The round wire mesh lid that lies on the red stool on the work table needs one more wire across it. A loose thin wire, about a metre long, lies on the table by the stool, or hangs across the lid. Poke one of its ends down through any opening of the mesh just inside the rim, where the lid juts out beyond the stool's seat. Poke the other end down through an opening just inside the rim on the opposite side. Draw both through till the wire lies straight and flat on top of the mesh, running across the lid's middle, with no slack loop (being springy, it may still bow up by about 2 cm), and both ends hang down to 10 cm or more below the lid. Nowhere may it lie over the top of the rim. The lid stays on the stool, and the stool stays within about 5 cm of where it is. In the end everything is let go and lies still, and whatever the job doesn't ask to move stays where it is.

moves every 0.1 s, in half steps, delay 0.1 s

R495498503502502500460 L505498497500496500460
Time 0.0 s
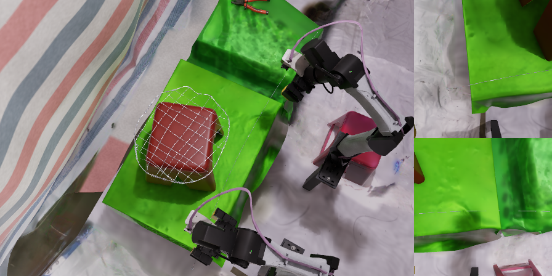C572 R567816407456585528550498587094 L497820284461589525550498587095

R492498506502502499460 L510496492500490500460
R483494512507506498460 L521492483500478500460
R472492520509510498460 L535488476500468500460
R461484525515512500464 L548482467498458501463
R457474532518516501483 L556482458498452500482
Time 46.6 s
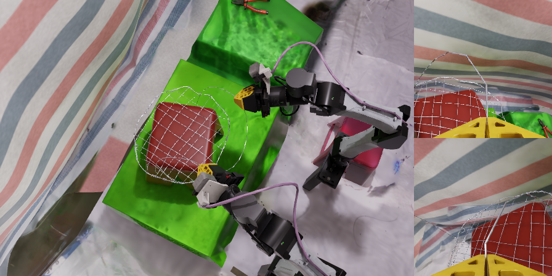C572 R519784376403522501513552584000 L495763321437522575557447563000

L491506510
L487512509
L487516509
L488520507
L490518506
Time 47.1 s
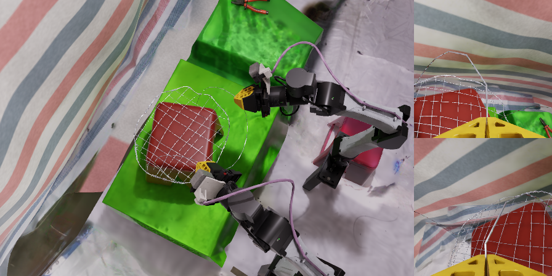C572 R519784376403522501513552584000 L493767324437524574556447564000

L493514502505498505500
L494512500504498507500
L494516500506500508500
L491520502506500508500
L489522501506500508500
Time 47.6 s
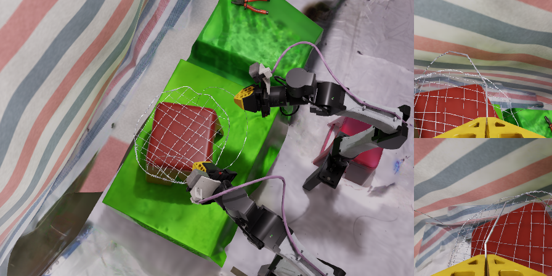C572 R519784376403522501513552584000 L491775325437525573555447565000

L490516499506500508500
L494502499506500508500
L495498497506500510500
L495498495506500510500
L495504495504500507500
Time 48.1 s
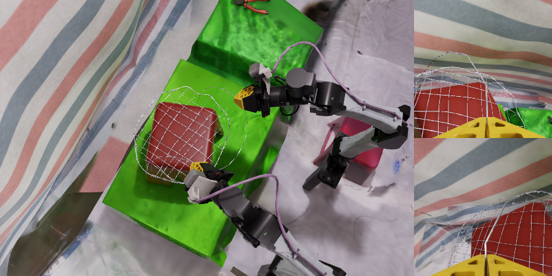C572 R519784376403522501513552584000 L489780326437524574555447564000

L498500493505500505500
L498500493505500505500
L498502491505500505500
L498502491505500505500
L498500493503500505500
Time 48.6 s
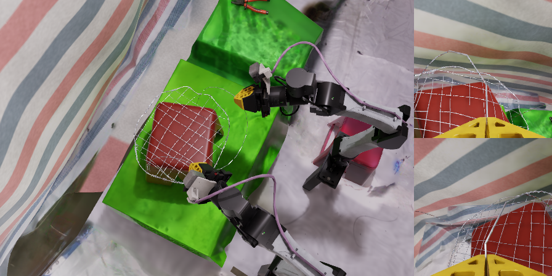C572 R519784376403522501513552584000 L488782326436524573555447565000

L500498494505500505500
L500496494505500505500
L500498494503502505500
L502494492
L502494492
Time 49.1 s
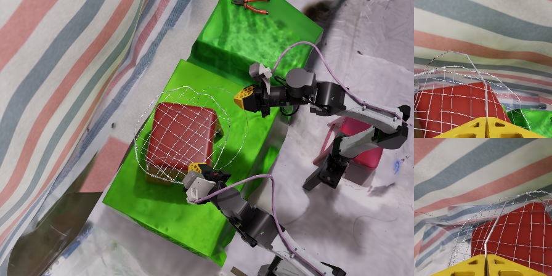C572 R519784376403522501513552584000 L488783326436523574555447564000

L502494492
L502494492
L501494494
L502494499
hold
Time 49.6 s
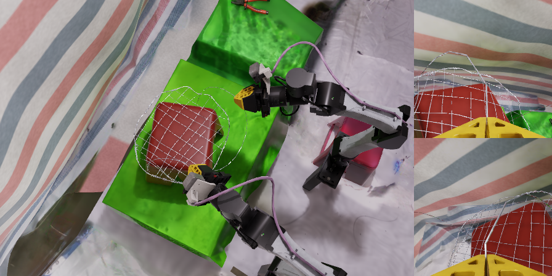C572 R519784376403522501513552584001 L488782325436521574556447563000

hold
hold
hold
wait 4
R497508497497504497500 L498512501501496496500
R493518496493508496500 L497520505502494492500
